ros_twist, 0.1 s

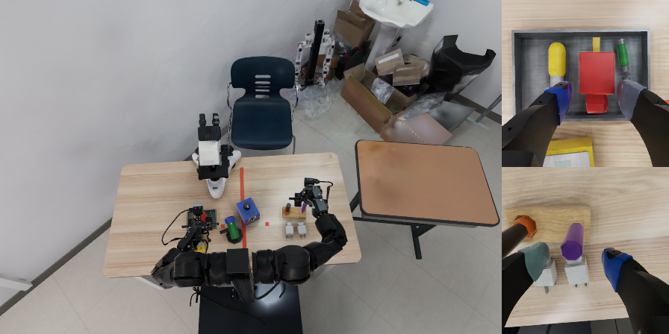R 340 -288 124, 16 -2 -99, -11 -99 0, 49. L 315 201 47, 60 1 -80, 4 -100 1, 40. Camera -182 -38 1380, 51 0 -86, -4 -100 -2

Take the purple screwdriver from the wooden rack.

right_twist: {linear: {x: 0.003, y: -0.005, z: -0.114}, angular: {x: -0.04, y: 0.05, z: 0.05}}
right_gripper: {position: 0.048}
left_twist: {linear: {x: -0.123, y: 0.007, z: 0.041}, angular: {x: 0.06, y: -0.34, z: 0.04}}
left_gripper: {position: 0.039}
